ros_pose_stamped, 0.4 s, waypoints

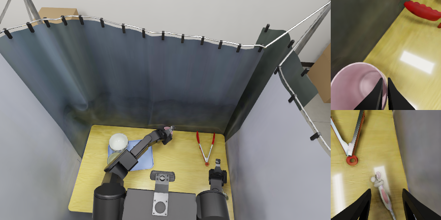R 290 -342 104, 57 -30 -76, -14 -95 28, 45. L 524 -29 96, 45 -53 -72, -82 -56 -10, 7. Camera -137 -8 1357, 57 2 -82, 7 -100 2
right_pose: {position: {x: 0.2900, y: -0.3415, z: 0.1039}, orientation: {x: 0.938, y: -0.023, z: 0.310, w: 0.154}}
right_gripper: {position: 0.0449}
left_pose: {position: {x: 0.5239, y: -0.0292, z: 0.0957}, orientation: {x: 0.811, y: -0.447, z: 0.352, w: 0.132}}
left_gripper: {position: 0.0069}

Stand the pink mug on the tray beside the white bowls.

right_pose: {position: {x: 0.2901, y: -0.3412, z: 0.1039}, orientation: {x: 0.938, y: -0.023, z: 0.311, w: 0.154}}
right_gripper: {position: 0.0445}
left_pose: {position: {x: 0.5152, y: -0.0286, z: 0.1073}, orientation: {x: 0.821, y: -0.433, z: 0.335, w: 0.162}}
left_gripper: {position: 0.0000}
